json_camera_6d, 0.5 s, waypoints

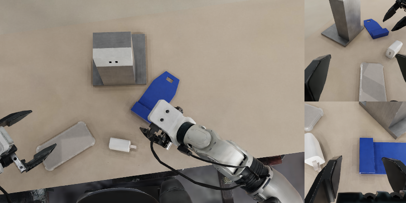R -2 41 898, -64 -23 74, 53 -82 21, 54. L -228 58 801, 72 -48 50, 62 77 -14, 81. Camera 935, 0 -24 -97
{"right": {"position": [-0.002, 0.041, 0.898], "rotation": [-0.556, -0.524, -0.645, 0.532, -0.821, 0.208], "gripper": 0.054}, "left": {"position": [-0.228, 0.058, 0.801], "rotation": [0.320, -0.408, -0.855, 0.617, 0.775, -0.139], "gripper": 0.081}}

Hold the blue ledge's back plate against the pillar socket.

{"right": {"position": [0.004, 0.035, 0.903], "rotation": [-0.538, -0.549, -0.640, 0.572, -0.795, 0.201], "gripper": 0.055}, "left": {"position": [-0.228, 0.058, 0.801], "rotation": [0.320, -0.408, -0.855, 0.617, 0.775, -0.139], "gripper": 0.081}}
